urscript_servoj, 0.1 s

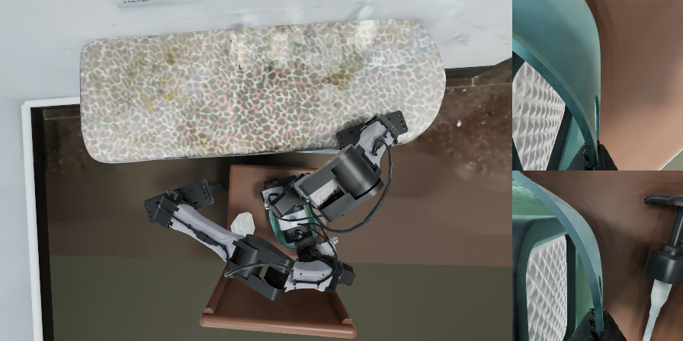R joints 110 129 41 13 1 22, -100 -10 -142, -6 25 -97, 100 -3 -7, 3. L joints -132 158 114 -57 3 -41, -297 -2 -137, 11 19 -98, -99 4 -10, 3. Camera -6 0 849, 2 6 -100, -34 -94 -6
servoj([1.9172, 2.2492, 0.7170, 0.2240, 0.0178, 0.3769]) # right
rq_move(248) # right
servoj([-2.3102, 2.7606, 1.9817, -1.0006, 0.0468, -0.7125]) # left
rq_move(248) # left

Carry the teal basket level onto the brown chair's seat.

servoj([1.9072, 2.2570, 0.7228, 0.2201, 0.0032, 0.3577]) # right
rq_move(196) # right
servoj([-2.3144, 2.7696, 1.9645, -0.9679, 0.0317, -0.7307]) # left
rq_move(196) # left
